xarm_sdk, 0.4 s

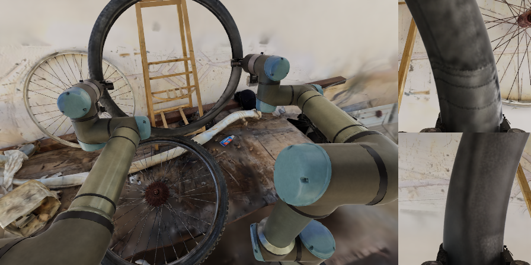R 670 -402 559, 95 -14 -26, 17 98 7, 44. L 764 209 559, 95 -14 -26, 17 98 8, 44. Camera -66 118 908, 69 -28 -67, -42 -91 -4
right.set_servo_cartesian([669.7, -402.2, 559.4, 165.1, 74.4, 155.9])
right.set_gripper_position(427)
left.set_servo_cartesian([764.0, 209.1, 558.5, 162.3, 73.9, 153.0])
left.set_gripper_position(424)

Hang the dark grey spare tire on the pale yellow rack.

right.set_servo_cartesian([678.6, -396.0, 567.0, 165.1, 74.9, 156.1])
right.set_gripper_position(53)
left.set_servo_cartesian([770.5, 212.5, 565.1, 160.6, 74.7, 151.9])
left.set_gripper_position(54)
